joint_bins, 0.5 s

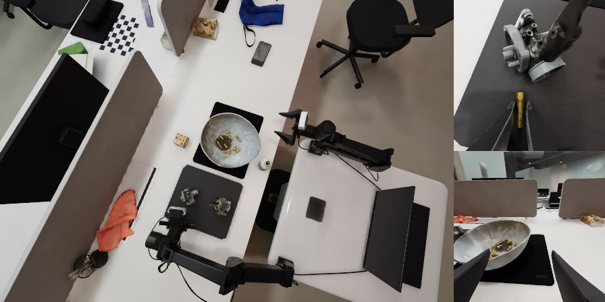R joints -2 1 1 2 -5 1, 247 -297 174, 100 5 1, 5 -100 -2, 88. L joints 4 150 139 -72 39 78, 532 233 28, 12 -62 -78, -97 -23 4, 18. Camera 378 61 967, 6 -19 -98, -94 -34 1

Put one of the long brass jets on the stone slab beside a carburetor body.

128 128 128 128 128 128 255 128 130 132 125 128 128 53
